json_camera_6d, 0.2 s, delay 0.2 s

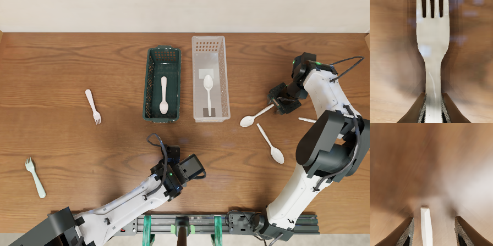R 344 -62 780, -8 30 95, 52 82 -22, 41. L -49 178 714, -4 11 99, 100 0 4, 16. Camera 750, 0 -27 -96
{"right": {"position": [0.344, -0.062, 0.780], "rotation": [0.848, -0.480, 0.225, 0.524, 0.823, -0.217], "gripper": 0.041}, "left": {"position": [-0.049, 0.178, 0.714], "rotation": [-0.004, -0.994, 0.106, 0.999, 0.001, 0.041], "gripper": 0.016}}

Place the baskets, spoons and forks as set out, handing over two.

{"right": {"position": [0.339, -0.071, 0.781], "rotation": [0.833, -0.504, 0.229, 0.546, 0.814, -0.197], "gripper": 0.041}, "left": {"position": [-0.042, 0.177, 0.713], "rotation": [0.001, -0.995, 0.104, 1.000, 0.002, 0.014], "gripper": 0.000}}
